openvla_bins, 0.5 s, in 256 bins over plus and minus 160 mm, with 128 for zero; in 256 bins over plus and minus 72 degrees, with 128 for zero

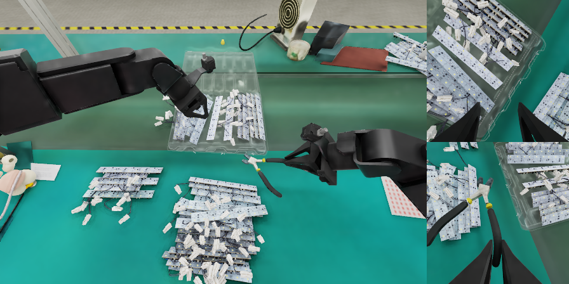R 185 46 458, -66 17 74, 30 -84 46, 11. L -35 -87 524, 47 40 79, 50 61 -61, 45. Base. Camera 544, -1 -50 -87

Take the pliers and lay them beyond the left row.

68 93 148 128 117 111 0 106 162 92 150 176 161 116 128 128 128
